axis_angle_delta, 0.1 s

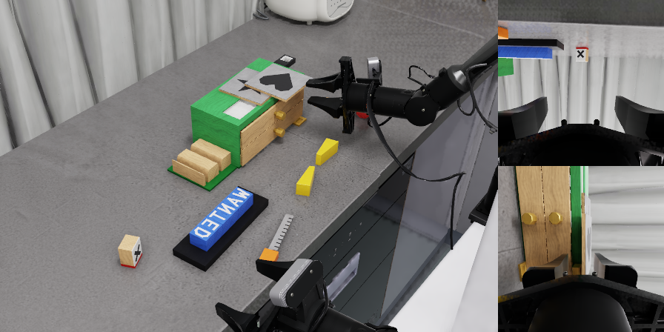R 395 -176 117, 97 21 -15, 16 0 99, 33. L 184 303 105, 99 2 -14, -2 100 -3, 89. Camera -188 752 806, 49 -60 -63, -78 -63 0

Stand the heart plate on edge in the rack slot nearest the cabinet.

right position: 1.8 0.6 0.5; rotation: 0.60 -0.69 0.41 1.0; gripper: 3.2
left position: 0.0 0.0 0.0
